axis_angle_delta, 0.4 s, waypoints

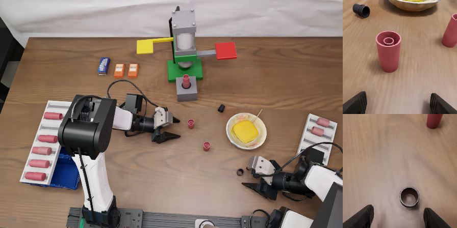R 154 -179 37, 22 73 -65, 94 -33 -6, 51. L 321 62 13, 6 -91 -40, -99 -9 7, 58. Camera -6 -4 856, 41 10 -90, 6 -100 -8

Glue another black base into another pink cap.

right position: 0.9 -0.1 0.8; rotation: 0.01 -1.00 -0.01 3.0; gripper: 5.2
left position: 1.5 -0.1 1.0; rotation: 0.13 -0.99 -0.01 3.6; gripper: 5.8
